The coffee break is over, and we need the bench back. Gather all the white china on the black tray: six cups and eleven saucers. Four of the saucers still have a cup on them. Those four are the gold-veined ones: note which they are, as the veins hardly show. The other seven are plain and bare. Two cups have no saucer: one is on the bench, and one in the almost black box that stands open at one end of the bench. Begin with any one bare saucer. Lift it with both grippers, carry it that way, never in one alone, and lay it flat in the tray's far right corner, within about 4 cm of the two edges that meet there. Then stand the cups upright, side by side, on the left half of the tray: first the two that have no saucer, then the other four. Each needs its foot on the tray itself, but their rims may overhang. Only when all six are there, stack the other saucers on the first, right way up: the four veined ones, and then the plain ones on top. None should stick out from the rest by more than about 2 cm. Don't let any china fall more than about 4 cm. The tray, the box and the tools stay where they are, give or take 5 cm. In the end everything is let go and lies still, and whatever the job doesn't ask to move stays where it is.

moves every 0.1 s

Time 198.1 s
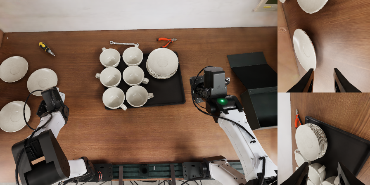C569 R555685329493575566518566427038 L383715310427567516566574489029

R563459448503526497500 L448512495498473513500
R560460451504525497500 L450510497500480511500
R549465459505518497500 L461507496500488507500
R540467467505513498500 L472506496499493504500
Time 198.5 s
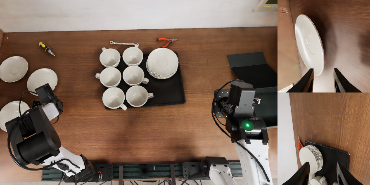C569 R575676313513575565501566425037 L370720309420561500561580501029

R526479476504506499500 L485503497499497502500
R514489483 L492502498
R503493491502497500500 L495500499
R497497494501496501500 L496501498
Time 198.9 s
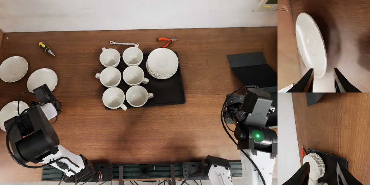C569 R581672308519573566497567426036 L368720309420560500560580502029

R495498496500496501500 L496502498
R495498497500497501500 L496502498
R496497497501497501500 L496502498
R496497497 L496502498
